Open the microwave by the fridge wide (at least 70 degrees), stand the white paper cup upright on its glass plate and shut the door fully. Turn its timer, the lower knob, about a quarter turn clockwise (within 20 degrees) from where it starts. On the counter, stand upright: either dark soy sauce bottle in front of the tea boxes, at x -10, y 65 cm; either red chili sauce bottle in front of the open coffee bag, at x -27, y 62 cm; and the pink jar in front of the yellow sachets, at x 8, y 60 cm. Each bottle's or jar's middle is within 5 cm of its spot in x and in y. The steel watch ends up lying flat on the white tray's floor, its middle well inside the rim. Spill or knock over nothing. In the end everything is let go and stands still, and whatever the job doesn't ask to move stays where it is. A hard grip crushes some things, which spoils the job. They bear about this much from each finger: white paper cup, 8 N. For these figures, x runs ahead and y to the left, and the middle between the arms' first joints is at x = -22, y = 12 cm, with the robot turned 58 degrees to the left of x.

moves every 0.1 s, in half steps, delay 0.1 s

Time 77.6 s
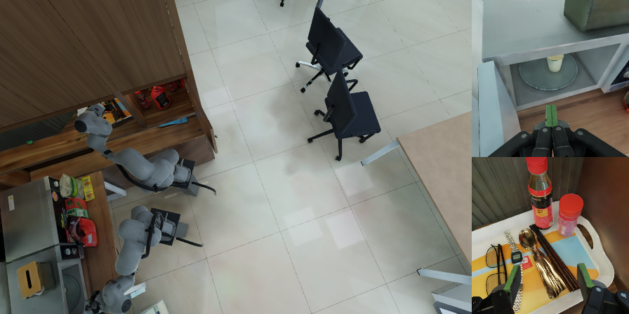C573 R286883456494567574600500509073e380876336 L272954158414552496492494600000e368868258

L576466442502500479500
L563472448501498483500
L566480443502498480500
L569490440503500478500
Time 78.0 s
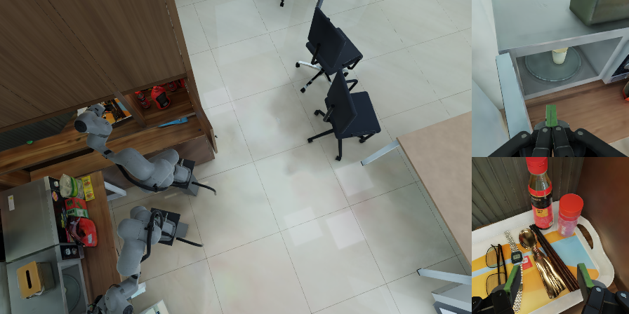C573 R286883456494567574600500509073e380876336 L280951153417556496492494599000e367868259

L577496433503500478500
L566496439502500479500
L557502442500500481500
L546504447500500485500
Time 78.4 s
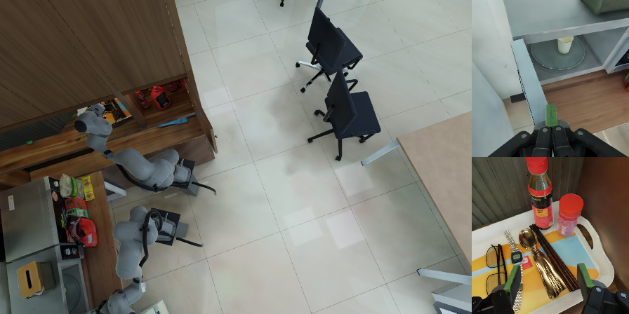C573 R286883456494567574600500509073e380876336 L290951146421561497491493599000e362867257

L539506450500500485500
L533504452498502488500
L526500456495502491500
L521498460496502493500
